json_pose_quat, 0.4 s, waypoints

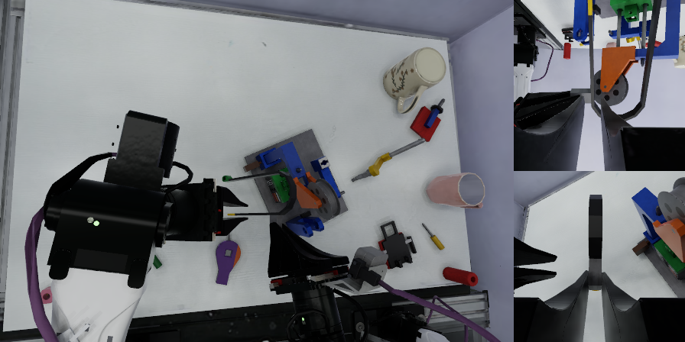R 258 53 243, 96 10 -26, -5 -87 -50, 12. L 287 122 241, -4 -59 -81, 100 -2 -3, 16. Camera 297 199 700, 12 -23 -97, -2 -97 23
{"right": {"position": [0.258, 0.053, 0.243], "rotation": [0.192, -0.776, 0.172, -0.576], "gripper": 0.012}, "left": {"position": [0.287, 0.122, 0.241], "rotation": [0.207, 0.676, 0.668, -0.234], "gripper": 0.016}}

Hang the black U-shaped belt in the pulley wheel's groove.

{"right": {"position": [0.259, 0.051, 0.254], "rotation": [0.190, -0.779, 0.159, -0.576], "gripper": 0.000}, "left": {"position": [0.285, 0.125, 0.243], "rotation": [0.214, 0.685, 0.659, -0.223]}}
